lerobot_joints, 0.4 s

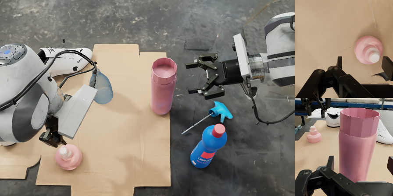R joints 2 27 -13 -119 81 93 31, 556 -156 192, 6 97 -24, 100 -5 2, 88. L joints -23 -6 12 -148 -3 140 -76, 421 208 156, -4 -6 -100, -92 40 1, 68. Camera 125 0 855, 49 -4 -87, -8 -100 0
{"right_j1.pos": 2.1, "right_j2.pos": 27.2, "right_j3.pos": -13.5, "right_j4.pos": -119.2, "right_j5.pos": 80.5, "right_j6.pos": 93.4, "right_j7.pos": 31.0, "right_grip.pos": 99, "left_j1.pos": -23.2, "left_j2.pos": -6.1, "left_j3.pos": 11.7, "left_j4.pos": -147.6, "left_j5.pos": -3.5, "left_j6.pos": 140.0, "left_j7.pos": -76.5, "left_grip.pos": 77}

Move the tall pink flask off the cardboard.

{"right_j1.pos": 1.1, "right_j2.pos": 26.9, "right_j3.pos": -12.5, "right_j4.pos": -118.7, "right_j5.pos": 80.3, "right_j6.pos": 92.6, "right_j7.pos": 33.3, "right_grip.pos": 100, "left_j1.pos": -19.5, "left_j2.pos": -8.6, "left_j3.pos": 11.2, "left_j4.pos": -156.9, "left_j5.pos": 3.8, "left_j6.pos": 147.9, "left_j7.pos": -79.4, "left_grip.pos": 77}
